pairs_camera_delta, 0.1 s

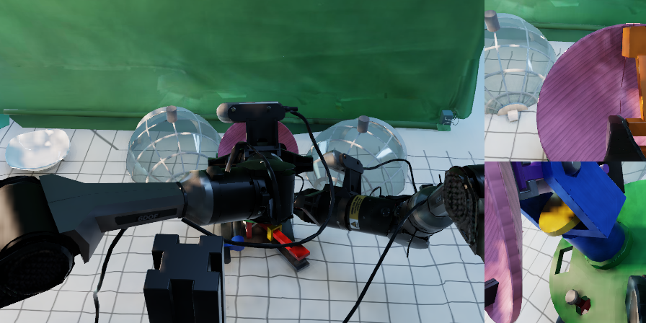R 76 68 912, -77 -9 63, 60 21 77, 0. L 25 -10 812, -2 -19 98, 100 -3 2, 21. Camera 718, 0 -77 -64

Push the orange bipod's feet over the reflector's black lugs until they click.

R: position x=+3 y=+9 z=+5 rotation rx=-1.5 ry=+1.0 rz=-0.4 | L: position x=-3 y=+1 z=+8 rotation rx=+0.2 ry=+0.0 rz=-0.1 grip=-10
